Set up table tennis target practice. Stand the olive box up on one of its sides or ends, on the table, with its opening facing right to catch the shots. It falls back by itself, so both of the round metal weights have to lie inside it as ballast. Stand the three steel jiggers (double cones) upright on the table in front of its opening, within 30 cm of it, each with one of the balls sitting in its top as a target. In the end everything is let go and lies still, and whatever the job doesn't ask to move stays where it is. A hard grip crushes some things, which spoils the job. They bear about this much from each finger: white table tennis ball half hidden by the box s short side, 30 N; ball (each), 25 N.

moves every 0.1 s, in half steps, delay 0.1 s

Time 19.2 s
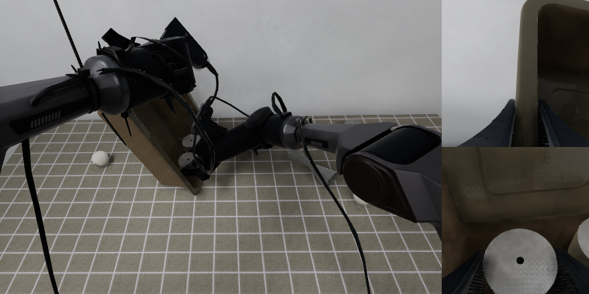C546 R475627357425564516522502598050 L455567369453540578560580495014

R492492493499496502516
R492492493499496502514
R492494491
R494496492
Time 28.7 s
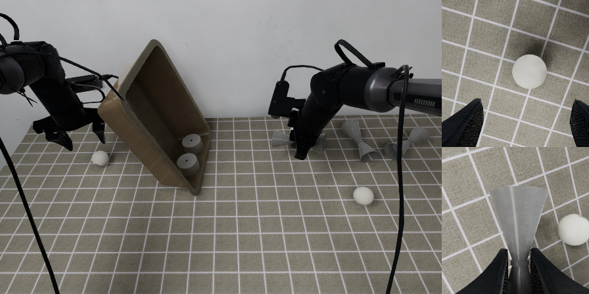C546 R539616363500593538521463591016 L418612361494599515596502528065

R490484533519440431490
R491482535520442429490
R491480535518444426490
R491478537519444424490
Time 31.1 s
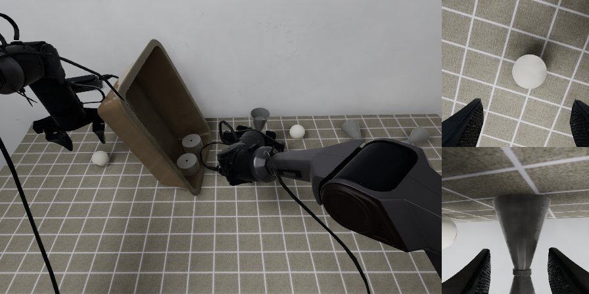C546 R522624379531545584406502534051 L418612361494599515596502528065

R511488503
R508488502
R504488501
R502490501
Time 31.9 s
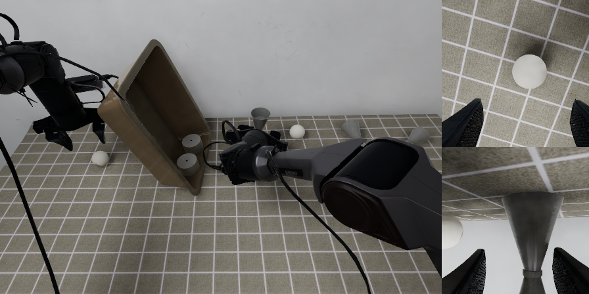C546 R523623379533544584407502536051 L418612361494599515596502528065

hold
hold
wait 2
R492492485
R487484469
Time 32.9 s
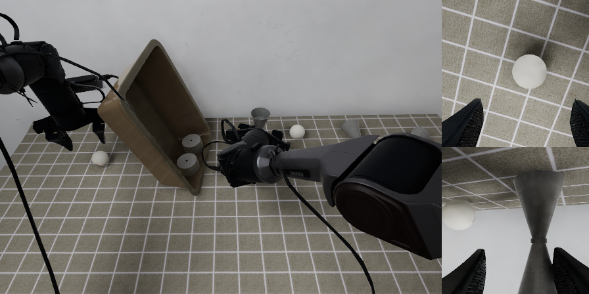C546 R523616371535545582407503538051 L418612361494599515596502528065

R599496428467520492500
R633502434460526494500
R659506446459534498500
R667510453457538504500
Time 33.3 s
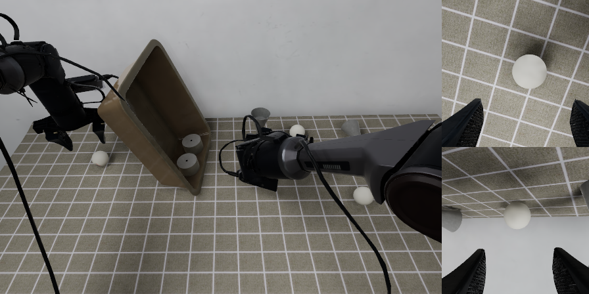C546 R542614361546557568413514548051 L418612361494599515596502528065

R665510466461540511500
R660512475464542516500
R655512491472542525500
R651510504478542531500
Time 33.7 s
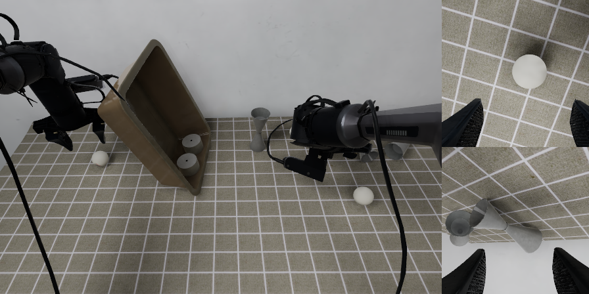C546 R571614357557571541427520566051 L418612361494599515596502528065

R645506525487540536500
R640504542495538538500
R623506550502530534500
R610514552503524530500
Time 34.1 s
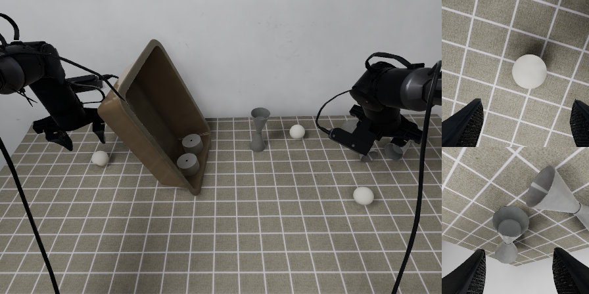C546 R597611362551582525444510582051 L418612361494599515596502528065

R577518542505514525500
R554518537505508518500
R522518525503502511500
R501516517502498507500
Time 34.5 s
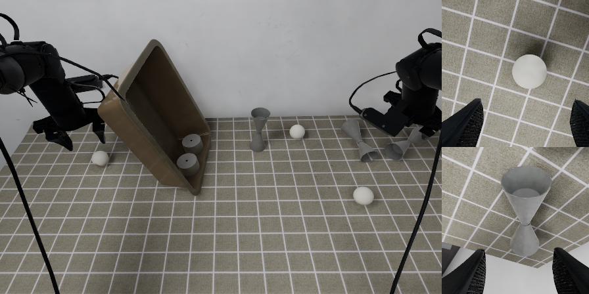C546 R610612367545586522451503587051 L418612361494599515596502528065

R490516512501496504500
R489516509
R491514510
R491516510
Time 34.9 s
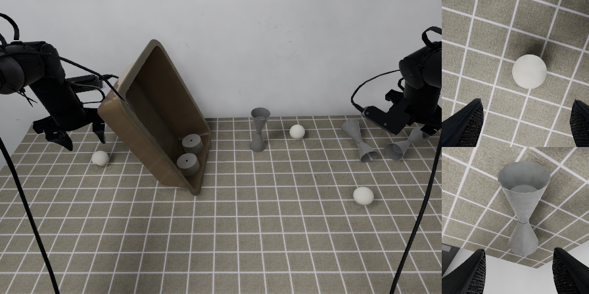C546 R610612367545587522451503587051 L418612361494599515596502528065

R491512508
R494508506
R495502503
hold
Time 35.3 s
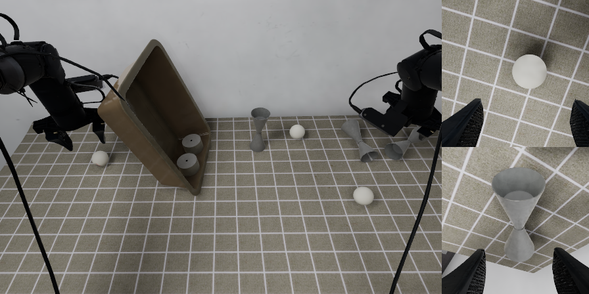C546 R609614368543587523450502586051 L418612361494599515596502528065

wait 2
R510518507
R521536515
R532556520
R544568522500498500500
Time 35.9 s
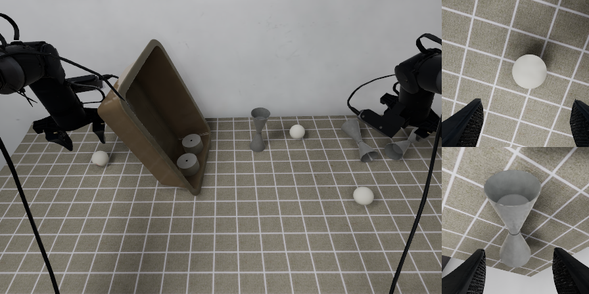C546 R610619370542587523449502586051 L418612361494599515596502528065

R544564520
R541556517
R530536511
R522522509
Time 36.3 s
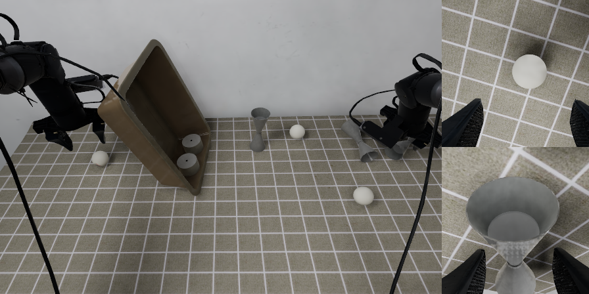C546 R615629373541588523449501586051 L418612361494599515596502528065

R517508505
R513500504
R512498502
R511498499
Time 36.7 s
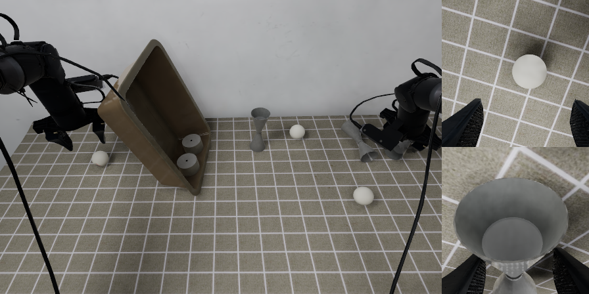C546 R616631373541588524449501586051 L418612361494599515596502528065

R511498499499500498460
R511498499499500498460
R509498498499500498463
R505500497499500498483
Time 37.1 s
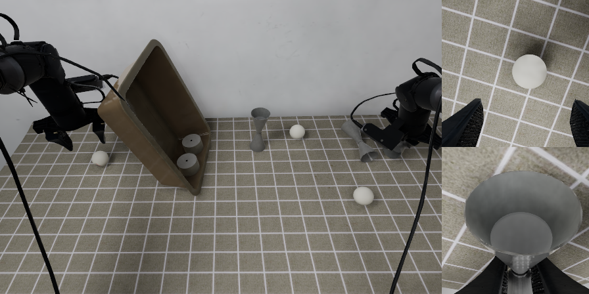C546 R617630374542588524448501586017 L418612361494599515596502528065

R503500497498500499483
R503500497500500500484
hold
hold
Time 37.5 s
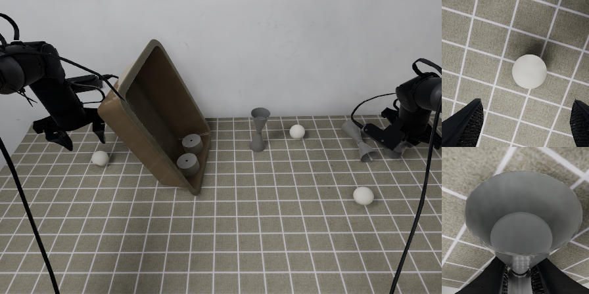C546 R617630374542587524448502586017 L418612361494599515596502528065

hold
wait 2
R498476499
R498450499
R486422498506504500490
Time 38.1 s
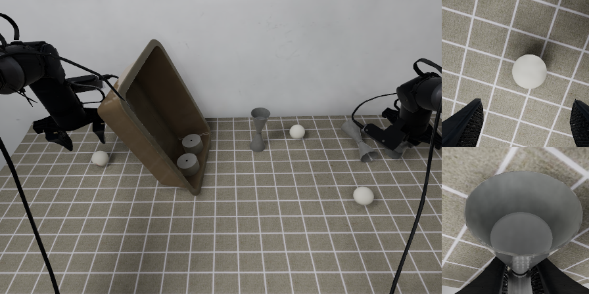C546 R617630373542587524447502585017 L418612361494599515596502528065

R473398500514508502490
R439398502533512508490
R406412499547514512490
R368438495561516527490
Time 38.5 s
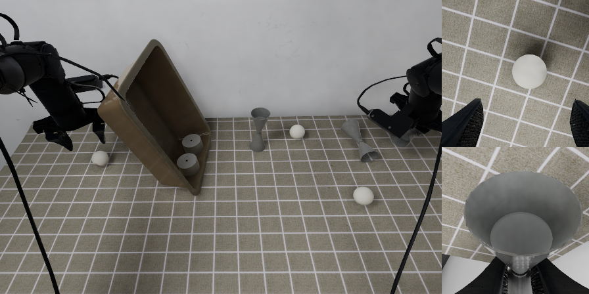C546 R612615371543585531453492588017 L418612361494599515596502528065

R346452499572514539490
R337460499570512557490
R337464499567510568490
R341466500555508580490
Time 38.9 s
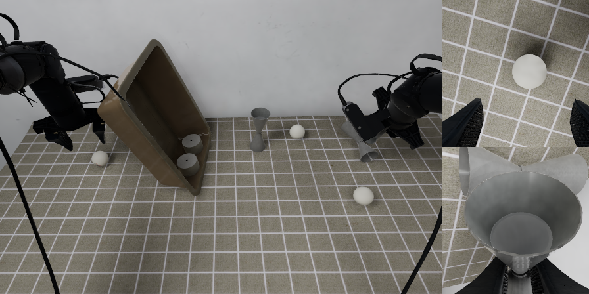C546 R589611368527578557467452582017 L418612361494599515596502528065

R344470497545506585490
R347474495531504591490
R350478492521504594490
R368478495512502585490
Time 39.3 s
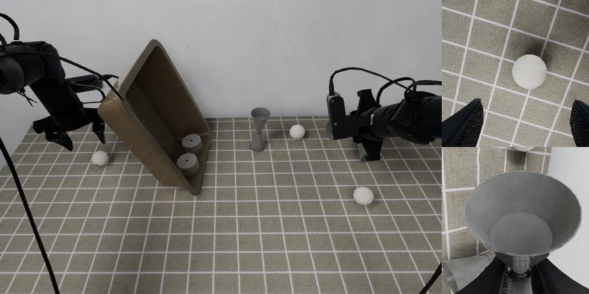C546 R567610366495571570498430571017 L418612361494599515596502528065

R397480496502502570490
R394482493496498570490
R383492487483496576490
R367498485474494586490
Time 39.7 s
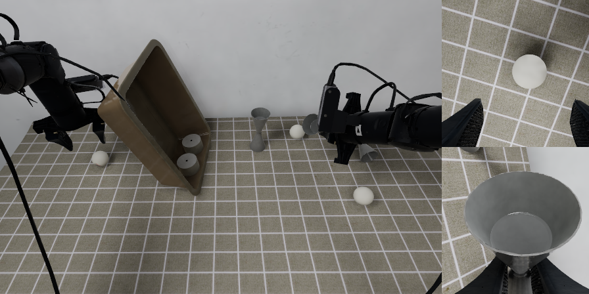C546 R551609365470565570527435571017 L418612361494599515596502528065

R363506482461492588490
R363504483455490585490
R373508484452488575490
R382514483451486566490
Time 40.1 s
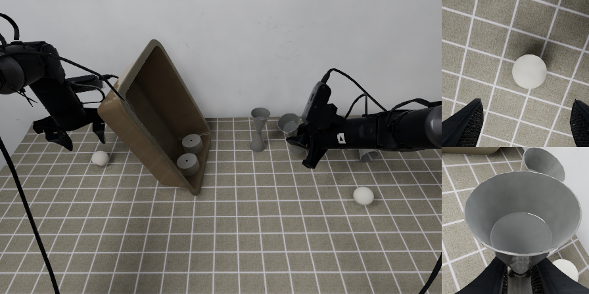C546 R532612362440559554547471584017 L418612361494599515596502528065

R407524484458488550490
R426534488466490538490
R452536494480494523490
R469534499492496514490
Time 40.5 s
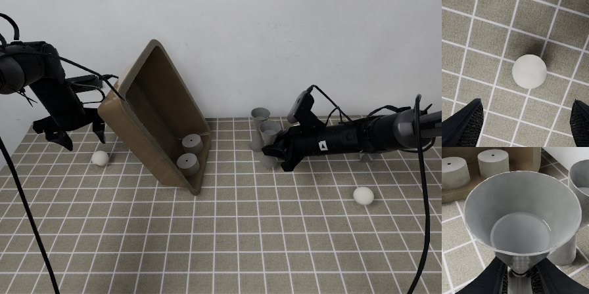C546 R521620359426555538546500589017 L418612361494599515596502528065

R479520502500498508490
R481506507504498507490
R486502506
R486502504
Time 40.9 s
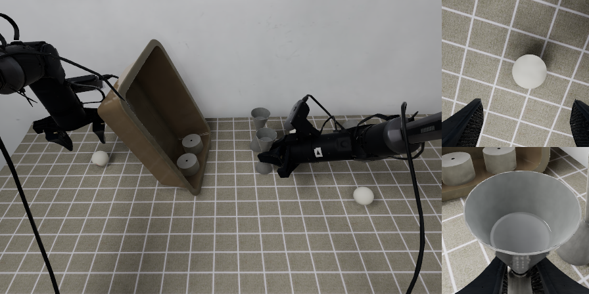C546 R520622359424553538545502589017 L418612361494599515596502528065

R488502505
R488500505
R489500503499500502536
R489500503499500502536
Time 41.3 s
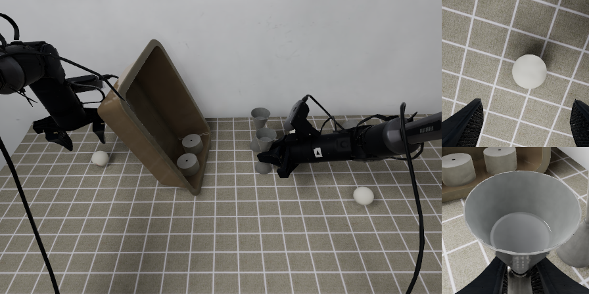C546 R519623359424553538545502589024 L418612361494599515596502528065

R489500503499500502528
R493496504499502502508
R497494503
R499496502
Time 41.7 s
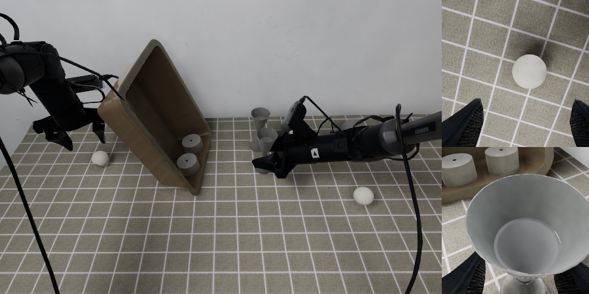C546 R518623359423552537545502589052 L418612361494599515596502528065

hold
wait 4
R516488495
R533478487
R556468480503506497500
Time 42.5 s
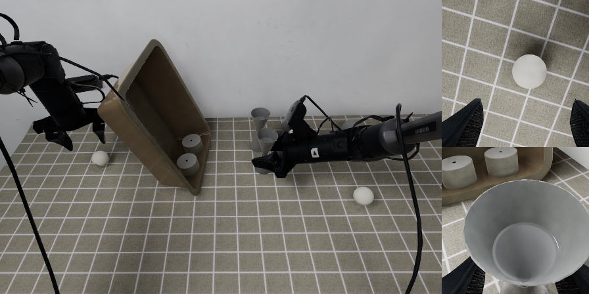C546 R519622359423552538546502589052 L418612361494599515596502528065

R575464475504510495500
R591466488508528488500
R602472502513544479500
R623486516512562466500
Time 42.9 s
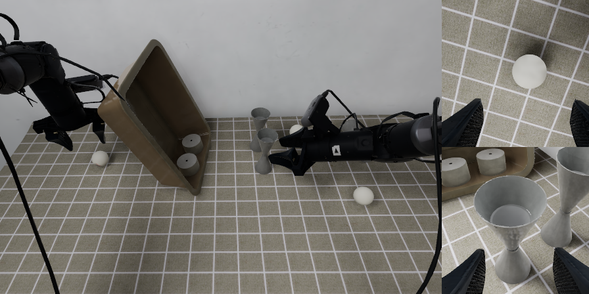C546 R531615356432554549556497582052 L418612361494599515596502528065

R641496526508576459500
R661502528495582455500
R668504524482582455500
R667506515463578470500
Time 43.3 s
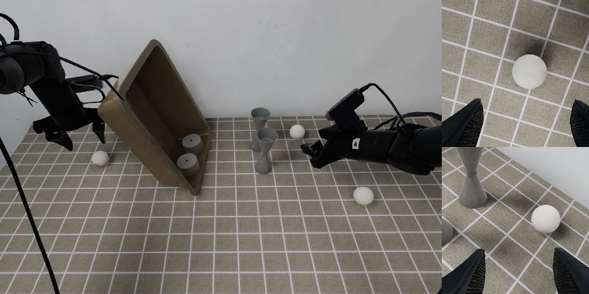C546 R555614362474565571584479550052 L418612361494599515596502528065

R656506510459572483500
R610502504465550498500
R594502501464538514500
R587506501460536528500
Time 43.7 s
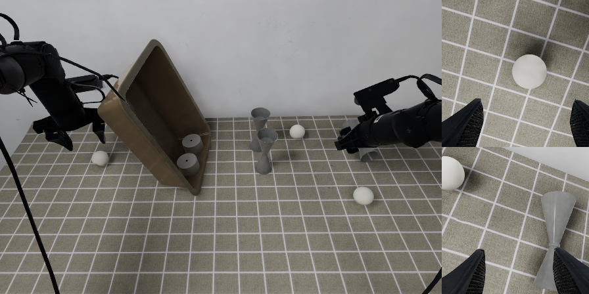C546 R575614364500579561595481523052 L418612361494599515596502528065

R575508502465528531500
R559508499474522530500
R532510497485510516500
R518510497491502508500
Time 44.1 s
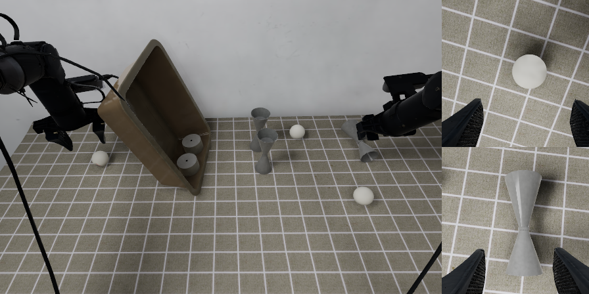C546 R585613365495587549600500510052 L418612361494599515596502528065

R509510497
R509510498
R509508498
R511508499
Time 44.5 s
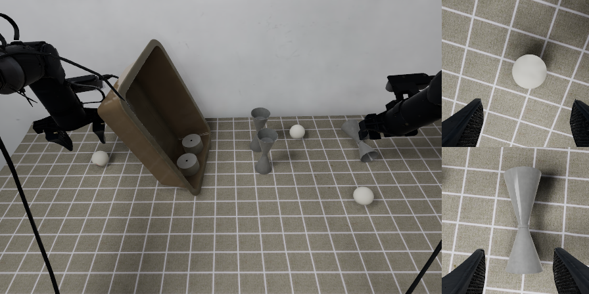C546 R585614365494588548599502510052 L418612361494599515596502528065

R509506498
R506504500
hold
hold
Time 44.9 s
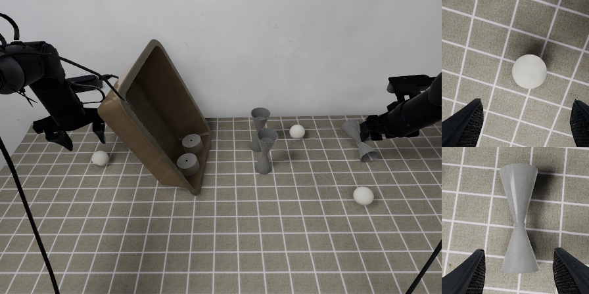C546 R586614365494588547599501510052 L418612361494599515596502528065

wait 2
R499518510
R499534523
R498554535
R497562545
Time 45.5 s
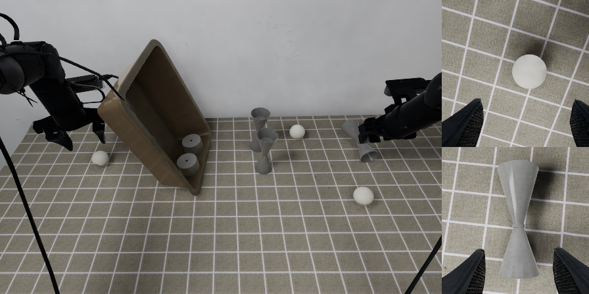C546 R586620367494589545599501511052 L418612361494599515596502528065

R495558544
R492550539
R491532529
R491520522
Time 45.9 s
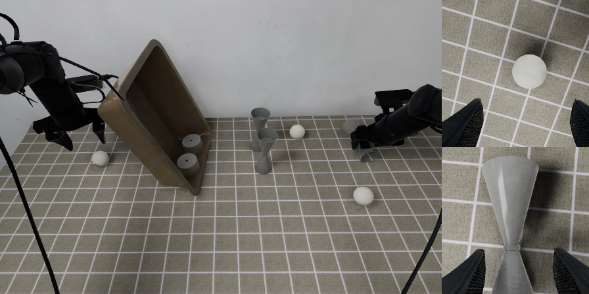C546 R587630372494589545600502510052 L418612361494599515596502528065

R491506516
R490498512
R491496510
R491496508
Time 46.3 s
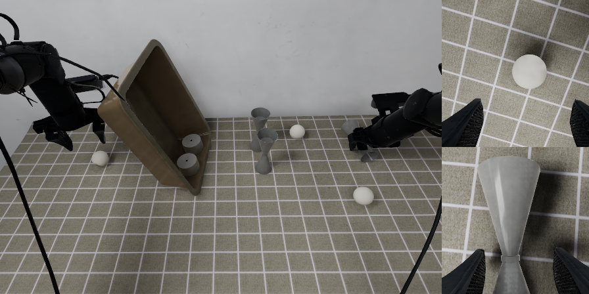C546 R587631372494589545600501510052 L418612361494599515596502528065

R491494508504500499460
R491496508504500499460
R492496506504502499462
R497498503502502501480
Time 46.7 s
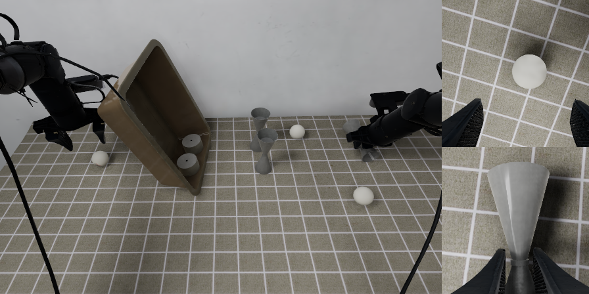C546 R586631374494588547599501510020 L418612361494599515596502528065

R500498500500502500480
R501500498500500500480
hold
hold
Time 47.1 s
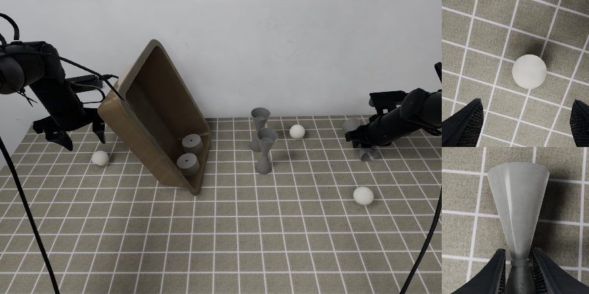C546 R586631374494588547600501509020 L418612361494599515596502528065

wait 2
R500476500
R499452502
R495428488496504505490
R491408476495510511490
R478414449491522522490
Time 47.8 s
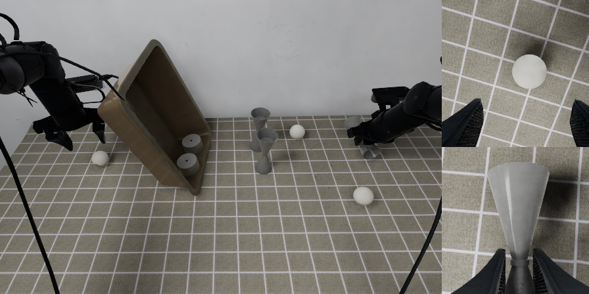C546 R585623372493589545600504508020 L418612361494599515596502528065

R468430426484532533490
R452458398476542545490
R439480379469550555490
R428490378465556560490
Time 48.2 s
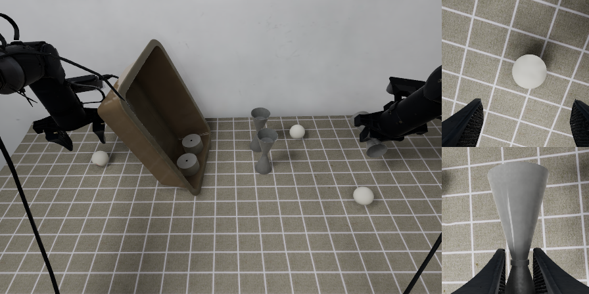C546 R578615358484591539596522486020 L418612361494599515596502528065

R424490387465558560490
R419486402463558560490
R414484411463556560490
R408484424459554561490
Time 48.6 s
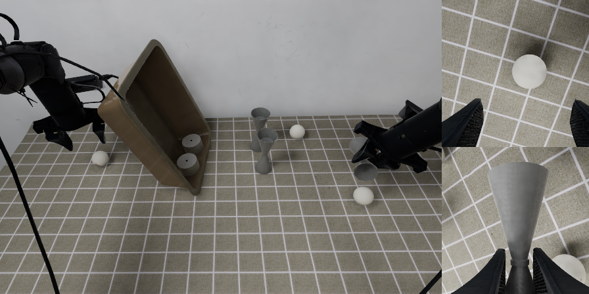C546 R567613341467590529575543450020 L418612361494599515596502528065

R401484432457552560490
R397484448452550561490
R392484457450548560490
R387482474448544561490
